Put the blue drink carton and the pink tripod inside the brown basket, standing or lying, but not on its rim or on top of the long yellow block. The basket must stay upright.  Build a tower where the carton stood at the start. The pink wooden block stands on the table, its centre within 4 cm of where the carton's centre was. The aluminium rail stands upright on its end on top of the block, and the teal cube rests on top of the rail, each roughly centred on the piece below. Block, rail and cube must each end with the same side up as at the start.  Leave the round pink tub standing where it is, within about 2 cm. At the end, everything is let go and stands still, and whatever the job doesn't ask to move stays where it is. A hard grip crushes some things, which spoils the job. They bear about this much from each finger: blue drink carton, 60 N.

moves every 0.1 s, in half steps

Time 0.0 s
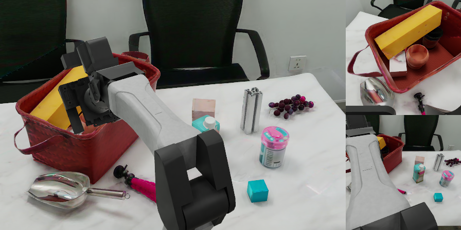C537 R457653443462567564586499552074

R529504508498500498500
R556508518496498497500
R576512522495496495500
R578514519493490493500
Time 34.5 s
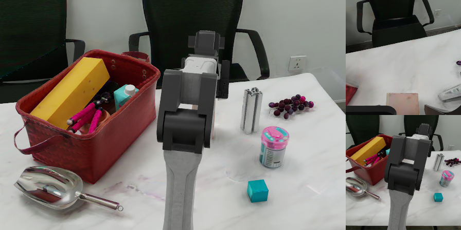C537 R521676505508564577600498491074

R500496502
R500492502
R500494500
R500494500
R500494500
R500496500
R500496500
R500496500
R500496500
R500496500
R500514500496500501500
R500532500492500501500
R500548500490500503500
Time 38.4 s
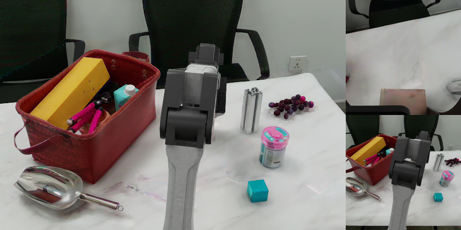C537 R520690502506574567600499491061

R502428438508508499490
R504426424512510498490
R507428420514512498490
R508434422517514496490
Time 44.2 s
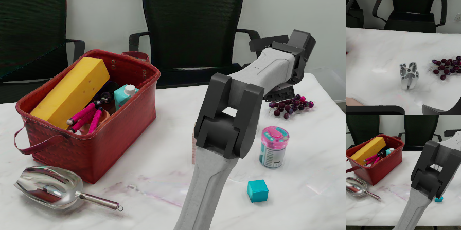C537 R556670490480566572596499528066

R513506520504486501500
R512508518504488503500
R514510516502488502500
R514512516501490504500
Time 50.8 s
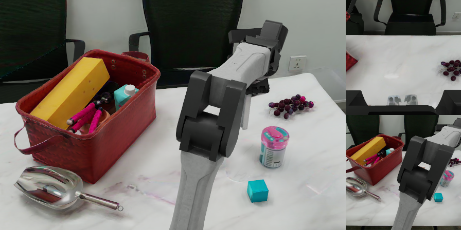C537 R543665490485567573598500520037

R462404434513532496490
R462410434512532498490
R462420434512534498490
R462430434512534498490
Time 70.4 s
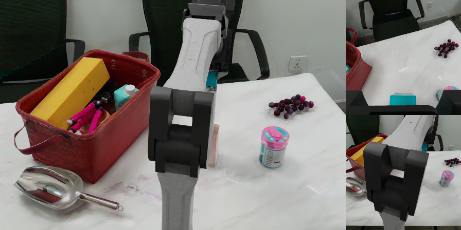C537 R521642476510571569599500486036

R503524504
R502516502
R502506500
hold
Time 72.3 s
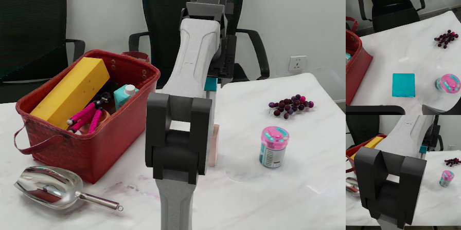C537 R519640466510575565599499486066

R495392435512500498500
R500420458512500498500
R504448484512500498500
R506476501506498499500
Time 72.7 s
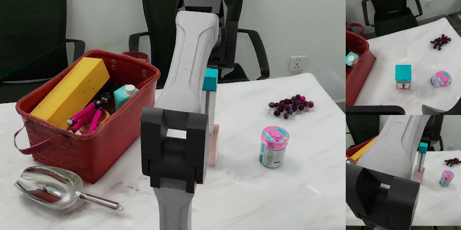C537 R518629459511572568599499485066

R505488505
R505488505
R503494506
R501502506
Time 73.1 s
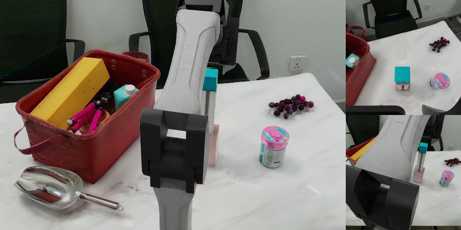C537 R519627459511571570599499486066

R501506506
R501506504
R502504502
hold
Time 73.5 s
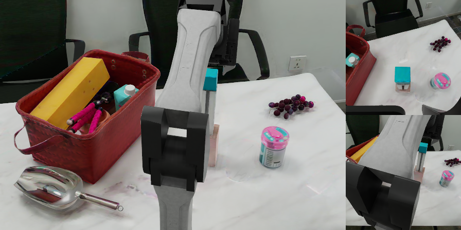C537 R519628460510572569599499486066

hold
hold
hold
hold
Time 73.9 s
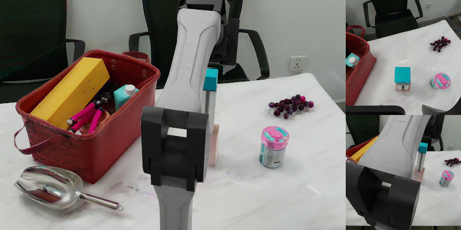C537 R519628460510571569599499486066

hold
hold
hold
hold
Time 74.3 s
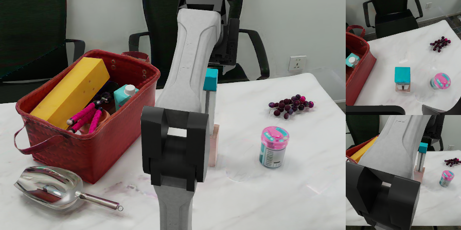C537 R519628460510571569599499486066

hold
hold
hold
hold
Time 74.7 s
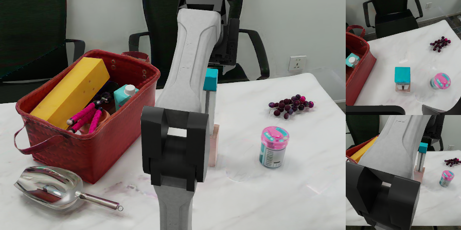C537 R519628460510571569599499486066

done
